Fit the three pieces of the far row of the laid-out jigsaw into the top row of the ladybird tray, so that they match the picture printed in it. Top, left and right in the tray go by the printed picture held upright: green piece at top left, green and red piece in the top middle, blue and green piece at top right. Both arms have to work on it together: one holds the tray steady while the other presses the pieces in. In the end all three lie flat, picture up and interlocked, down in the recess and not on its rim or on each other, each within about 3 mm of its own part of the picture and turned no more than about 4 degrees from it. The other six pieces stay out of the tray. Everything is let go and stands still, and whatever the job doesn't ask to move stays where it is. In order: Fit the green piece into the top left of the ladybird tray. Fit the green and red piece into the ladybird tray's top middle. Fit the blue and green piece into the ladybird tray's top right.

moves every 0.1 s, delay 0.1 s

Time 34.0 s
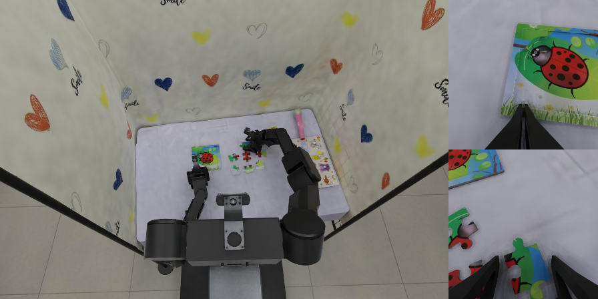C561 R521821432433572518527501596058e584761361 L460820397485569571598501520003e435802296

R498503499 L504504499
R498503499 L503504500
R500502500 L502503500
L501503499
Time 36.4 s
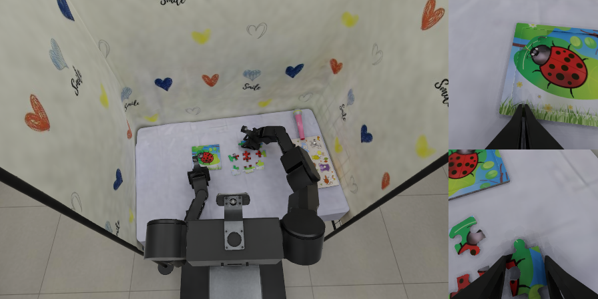C561 R519816432435574516525500597043e583761361 L461821397485569571598500521003e436803296

R506492501501502502500 L500504499
R505495500501501503500 L500504499
R506498500 L500504499
R507498501 L500504499
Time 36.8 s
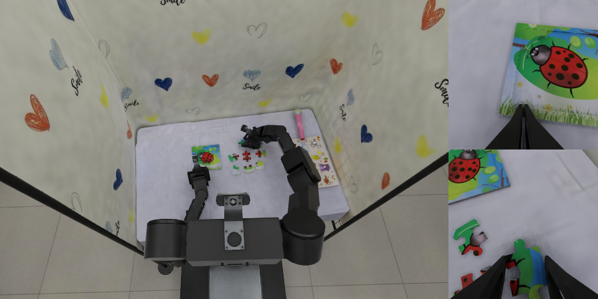C561 R519814432435574517525500597043e584761361 L461821397485569571598500521003e436803296

R507498501 L500504499
R507498501 L500504499
R505499500 L500504499
L500504499
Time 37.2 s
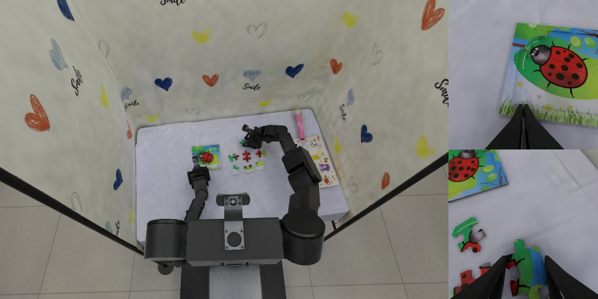C561 R520814432435574518526500597043e585761360 L461821397485569571598500521003e436803296

R499498500 L500504499
R499498501 L500504499
L500504499
L500504499
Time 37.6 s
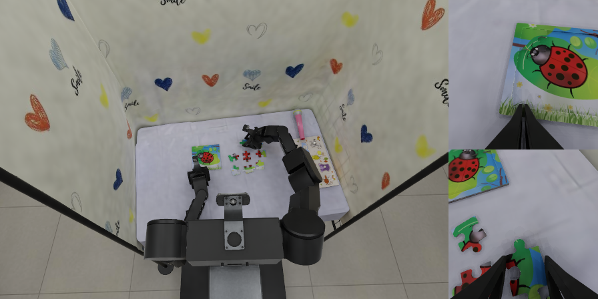C561 R520814432434573518526500596043e585761360 L461821397485569571598500521003e436803296

L500504499
L500504499
L500505499
L500505499
L500505499
L500505499
L500505499
L500505499
L500505499
L500505499
L500505499
R491500500e496500502 L500505499
R469500500500499501500e485498508 L500505499
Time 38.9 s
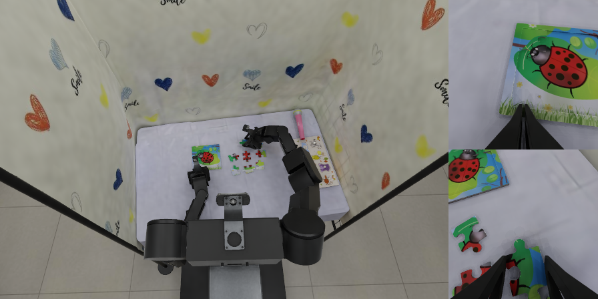C561 R520814432434573518527500596043e584761360 L461821397485568571598500521003e436803296

R438501497e469496515 L500505498
R409499492500495501500e453492522 L500505499
R392495487501493501500e442488525 L500505499
R399496482501493498500e442486522 L500505498
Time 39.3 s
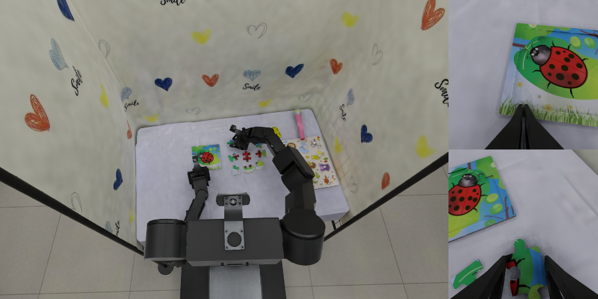C561 R499815431433571519529502596043e575760364 L461821397485568571598500521003e436803296

R415499480501494497500e447486517 L500505499
R434500481501496497500e457487512 L500505499
R460501487501497496500e472490507 L500505498
R483501494501497497500e486494504 L500505499
